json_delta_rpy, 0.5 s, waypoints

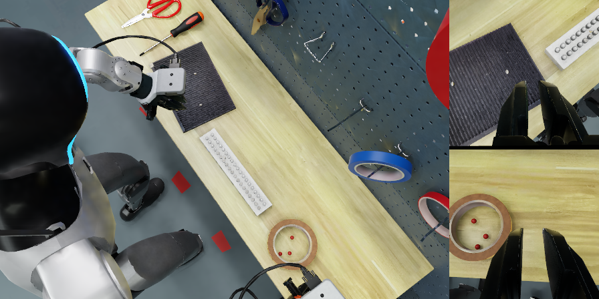R 264 -324 102, 70 7 -71, 10 -99 -1, 17. L 241 135 87, 53 -35 -77, -56 -83 0, 11. Camera 144 -193 873, 15 23 -96, 85 -53 0

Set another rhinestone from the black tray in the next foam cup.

{"right": {"position": {"x": 0.0, "y": 0.2, "z": 0.2}, "rotation": {"roll": -0.1, "pitch": 0.0, "yaw": 0.0}}, "left": {"position": {"x": 1.8, "y": 4.4, "z": 2.4}, "rotation": {"roll": 0.0, "pitch": -0.1, "yaw": 0.7}, "grip": 0.12}}
